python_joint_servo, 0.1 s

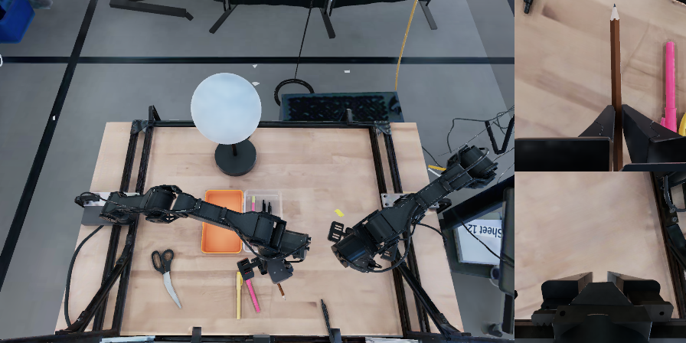R joints 32 80 53 -66 0 -38, -109 -279 107, 3 -4 -100, -33 -94 2, 19. L joints -14 139 125 -62 18 51, -182 -36 91, -35 -14 -93, -40 92 1, 7. Camera -296 2 1033, 41 1 -91, 1 -100 -1
right.servo_j([0.557, 1.390, 0.928, -1.154, -0.004, -0.664])
right.gripper.move(0.019)
left.servo_j([-0.245, 2.426, 2.178, -1.090, 0.310, 0.886])
left.gripper.move(0.007)

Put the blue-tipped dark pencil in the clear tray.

right.servo_j([0.788, 1.476, 1.010, -1.147, -0.024, -0.238])
right.gripper.move(0.020)
left.servo_j([-0.107, 2.391, 2.105, -1.214, 0.359, 1.263])
left.gripper.move(0.000)
